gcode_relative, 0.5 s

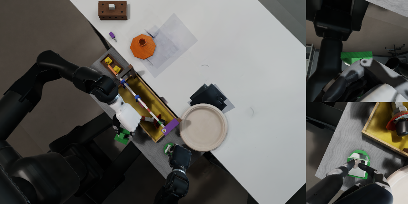R 427 -200 39, -21 22 -95, 84 53 -7, 6, tips -9 92 176, -14 122 186, -23 87 125, -40 84 125, -57 84 116. L 316 -23 167, -71 -37 -60, 45 -89 2, 16, tips 21 100 168, 22 144 173, 26 104 118, 46 107 114, 62 108 107. Camera 437 -63 1102, 6 8 -100, 80 -61 0

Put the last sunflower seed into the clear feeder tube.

T1 G91 G1 X-0.8 Y-1.0 Z-0.8 A-0.4 B0.3 C-0.2 S1.5
T2 G91 G1 X0.0 Y0.0 Z0.0 A0.0 B0.0 C0.0 S0.0
